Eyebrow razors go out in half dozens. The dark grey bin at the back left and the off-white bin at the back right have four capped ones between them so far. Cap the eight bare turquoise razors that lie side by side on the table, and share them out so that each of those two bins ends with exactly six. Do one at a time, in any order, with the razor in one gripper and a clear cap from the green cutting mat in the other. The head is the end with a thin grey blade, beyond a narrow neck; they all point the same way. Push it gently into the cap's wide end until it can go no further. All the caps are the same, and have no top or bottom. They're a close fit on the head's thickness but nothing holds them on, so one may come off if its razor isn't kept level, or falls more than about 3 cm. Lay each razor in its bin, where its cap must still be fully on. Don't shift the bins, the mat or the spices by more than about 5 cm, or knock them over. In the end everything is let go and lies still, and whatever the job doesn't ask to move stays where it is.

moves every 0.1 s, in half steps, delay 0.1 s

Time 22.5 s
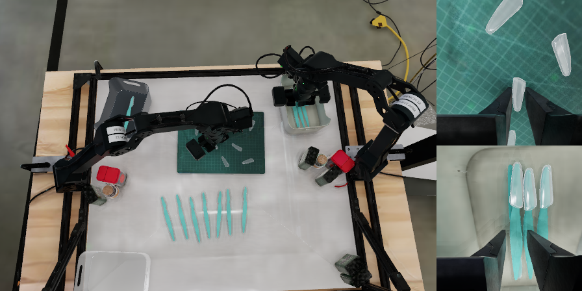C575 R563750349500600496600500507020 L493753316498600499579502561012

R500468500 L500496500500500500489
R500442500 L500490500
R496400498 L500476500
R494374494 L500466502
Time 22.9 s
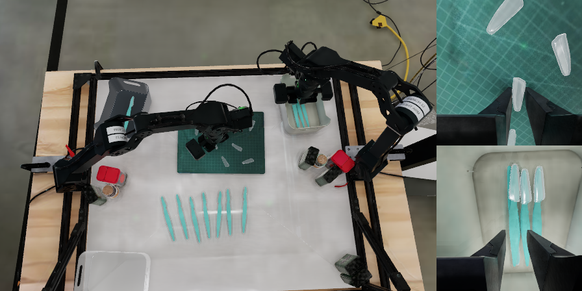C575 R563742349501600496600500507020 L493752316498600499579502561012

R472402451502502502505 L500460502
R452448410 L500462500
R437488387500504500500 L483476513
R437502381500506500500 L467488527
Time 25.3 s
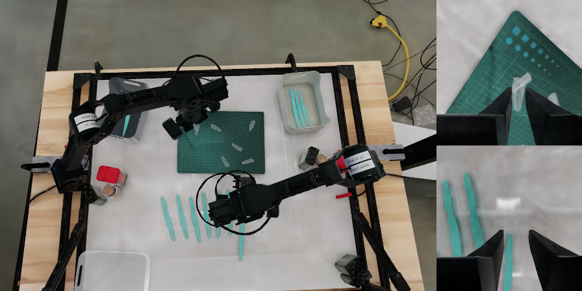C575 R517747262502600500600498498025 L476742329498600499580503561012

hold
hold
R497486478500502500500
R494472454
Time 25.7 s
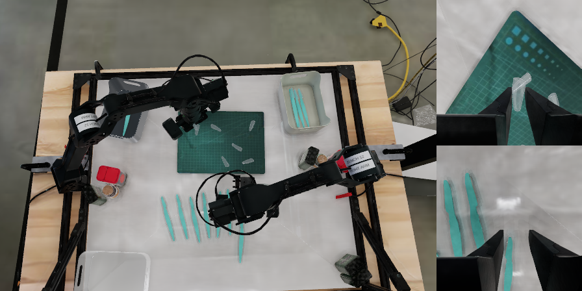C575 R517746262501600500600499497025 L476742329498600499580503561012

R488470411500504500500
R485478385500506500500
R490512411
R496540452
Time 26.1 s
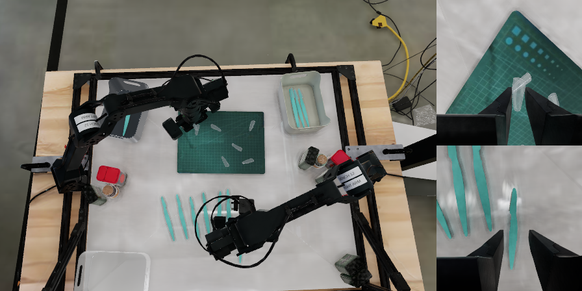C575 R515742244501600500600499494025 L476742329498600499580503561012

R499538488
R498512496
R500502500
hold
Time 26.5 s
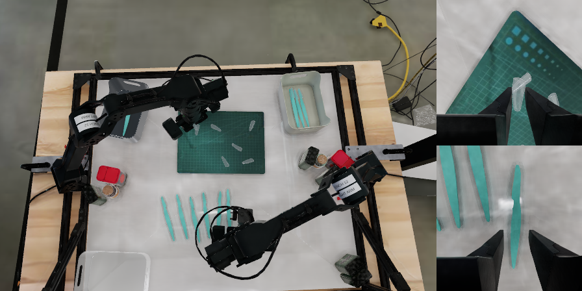C575 R514747240501600500600499494025 L476742329498600499580503561012

hold
hold
hold
R502512500
R500522504
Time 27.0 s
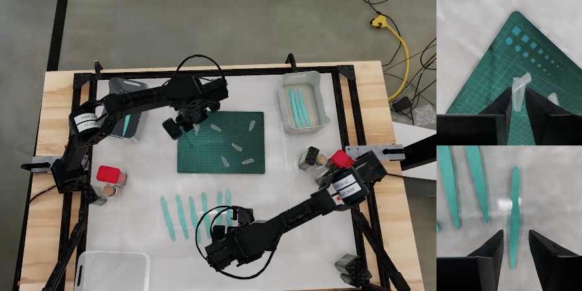C575 R514747241501600500600499494025 L476742329498600499580503561012

R502530504
R500534502
R502526500
R500516500
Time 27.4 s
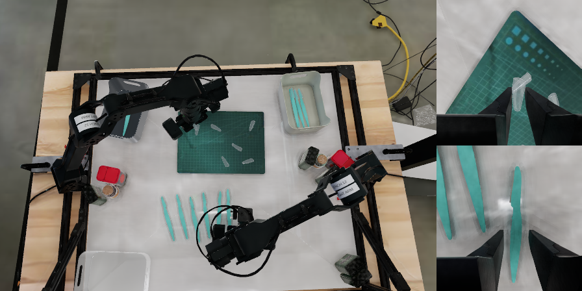C575 R514752241501600500600499494025 L476742329498600499580503561012

R500510500500500500493
R502508500500500498493
R504508500500500498478
R502506500500500498481
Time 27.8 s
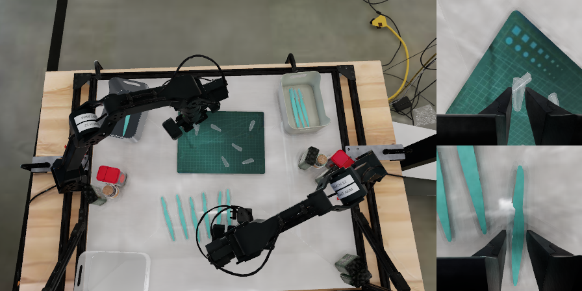C575 R514753241500600500600500494015 L476742329498600499580503561012

R506508502502500498490
R504508502500500498490
R504508502500498498490
R502508500
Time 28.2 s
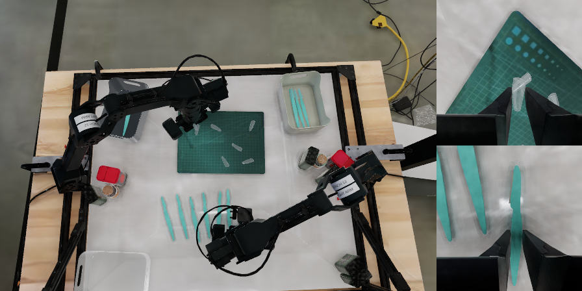C575 R514753241500600500600500494011 L476742329498600499580503561012

R504508500
R504506502
R506508502
R502508500
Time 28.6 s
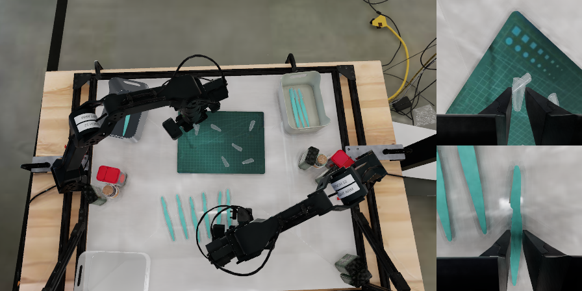C575 R514753241500600500600500494011 L476742329498600499580503561012

R504508500
R502506502
R504506500
R504506502
R504508502
R504508502
R504506502
R504508500
R504508502
R504508502
R504506502
R504506502
R504506502
R504508500
R506490500502498500490 L498484498500498496490
R508470500502494502490 L496468498500496490490
R503440514501476518490 L501446480501486470490
R497416530502460534490 L506432464498478454490
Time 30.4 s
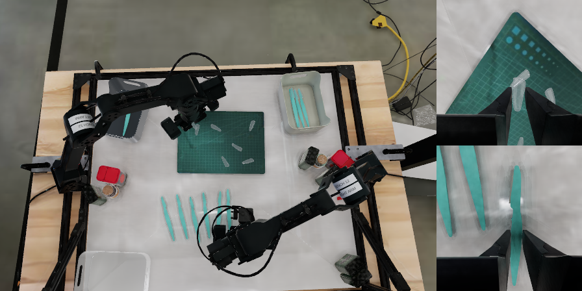C575 R515749242498600500600502498011 L476738328504600500578497562012

R490436544506450544490 L512436452494474446490
R486464553510448546490 L514446453494474446490
R483482557516446549490 L514454449490476448490
R481484557520448549490 L516452449488478447490
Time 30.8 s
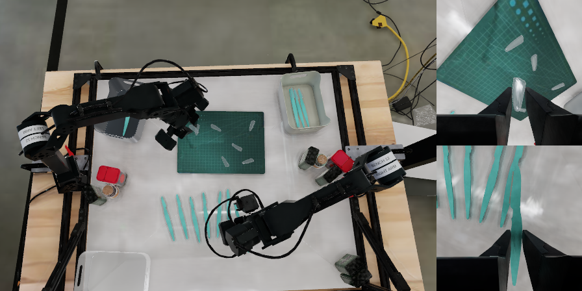C575 R513738250469595499590530532011 L479726319539592501560474575012

R484486555526450549490 L514452449486478447490
R483486557530452547490 L514452449486478447490
R483484557534456550490 L514452449482482447490
R483486559536458550490 L514452449480484447490
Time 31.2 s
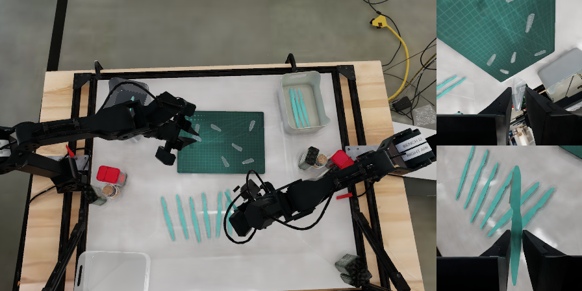C575 R509735262439579498559547566011 L482716309569572503536463586012

R483486557540462550490 L514450449478486445490
R483484557542464548490 L514448449478486445490
R484484555546470548490 L514452451478488447490
R486486555548472548490 L516450451476490447490
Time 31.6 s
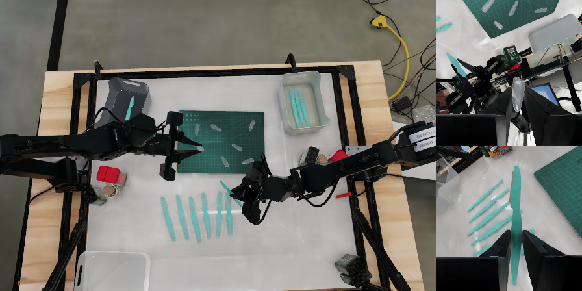C575 R506732274416554497523540589011 L485706299591541503512466593012

R486484555550476550490 L534462451476494447490
R485482557552480550490 L554470450476496447490
R482472555554488550490 L556486464482498461490
R476464553554492548490 L547500478489500477490
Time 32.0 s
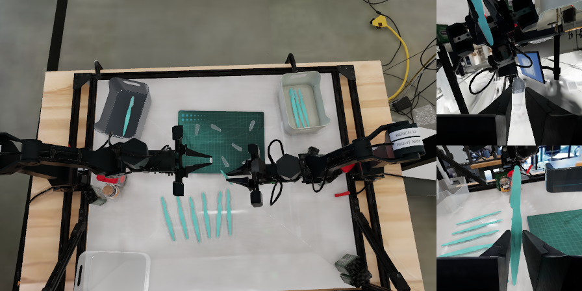C575 R502728285403522496499510599011 L494699289600507504498479598012

R478464537542496538490 L526504493496500492490
R479468525529498525490 L508500498
R488484509514498511490
R496494504
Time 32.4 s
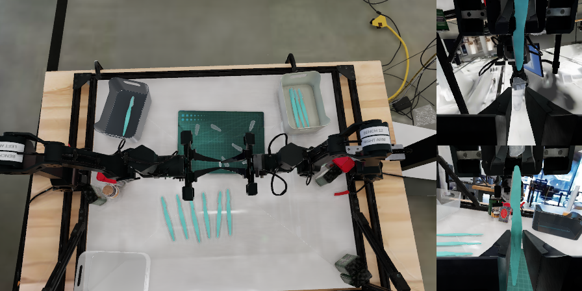C575 R498722292400501496496485599011 L498699288600501504497482598012

hold
hold
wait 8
R498496498
R494492496
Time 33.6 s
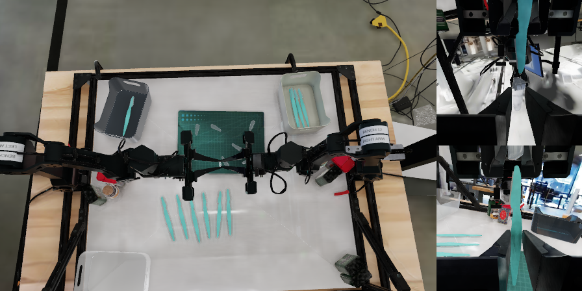C575 R497722293400500496496482598011 L498699288600501504497482598012

R494492496
R496494500
R502498500
R504498502
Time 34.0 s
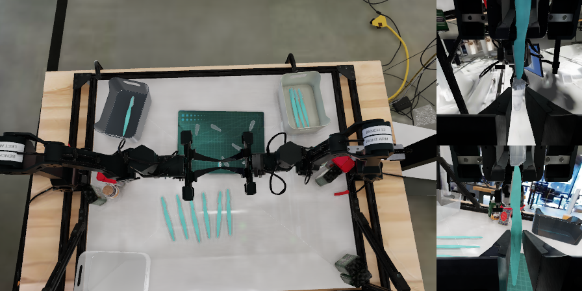C575 R497720292400500495495482598011 L498699288600501504497482598012

R504498500
R506500502
R502500500
R498498500
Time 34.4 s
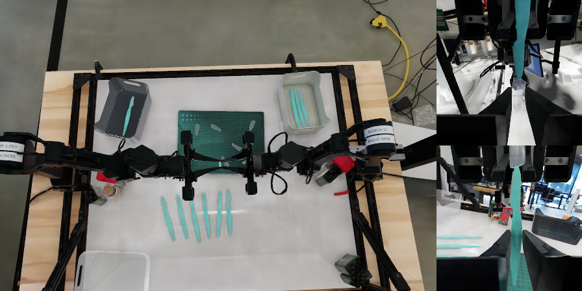C575 R498720292400500495495482598011 L498699288600501504497482598012

R496498500
R494498500
R498496500
hold
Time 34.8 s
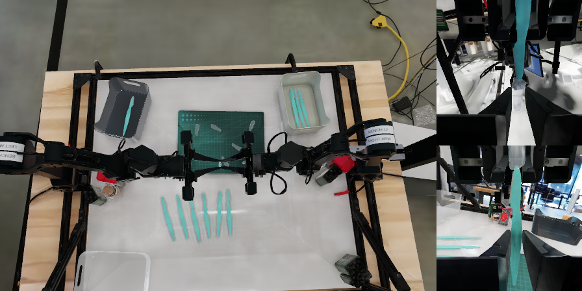C575 R497720292400500495495482598011 L498699288600501504497482598012

hold
hold
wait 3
R500492498
R500484498
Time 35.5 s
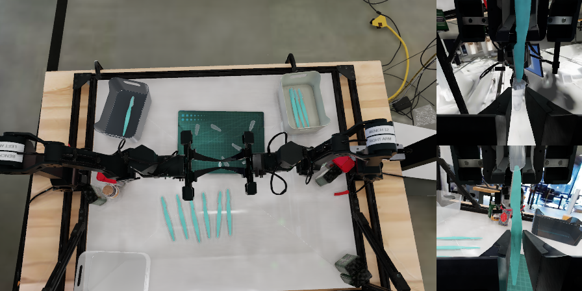C575 R497719292400500495495482598011 L498699288600501504497482598012

R502476496
R500470494
R500468494
R500470496
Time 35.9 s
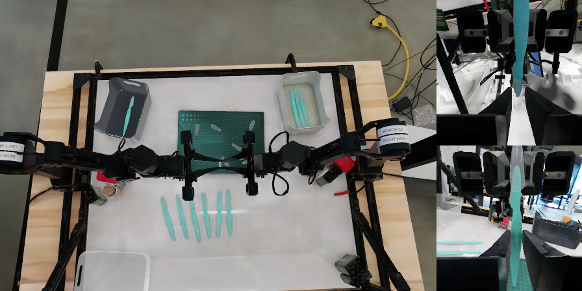C575 R497715291400500495495482598011 L498699288600501504497482598012

R500478496
R500482496
R500490500
R498496500
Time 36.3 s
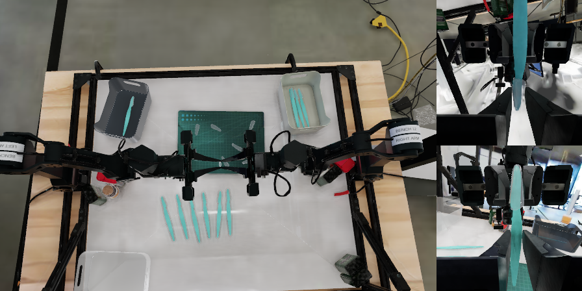C575 R497711290400500495495482598011 L498699288600501504497482598012

R498496500
R500496500
R500496502
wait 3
L500500500500500500514
L500498500500500500513
L498500500500500500511
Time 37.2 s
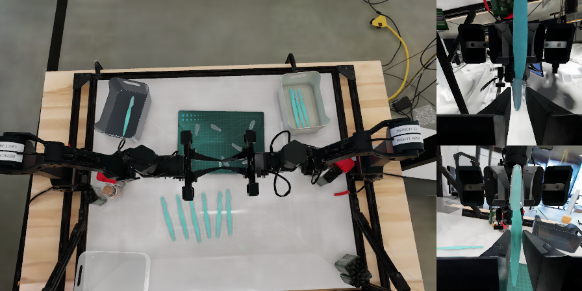C575 R497710290400500495496482598011 L498699288600501504497482598018

hold
R524504511492508490490 L472500499506500506500
R549502522485516481490 L446500500511500513500
R570508539477530469490 L433518511529502529500
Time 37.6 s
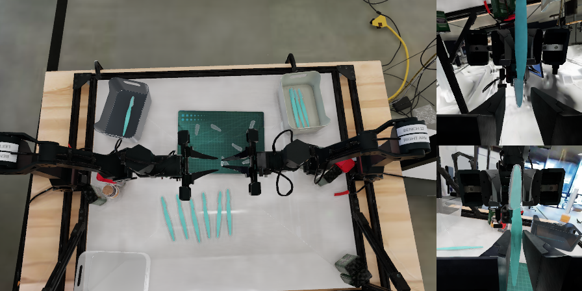C575 R500710291400503499498485599011 L495699288600504504497480598024

R580510554474540459490 L437532525542506544500
R577512563474548459490 L458540536548512552500
R571514561478552461490 L480542541546514554500
R571510565477556467490 L492542544546518552500
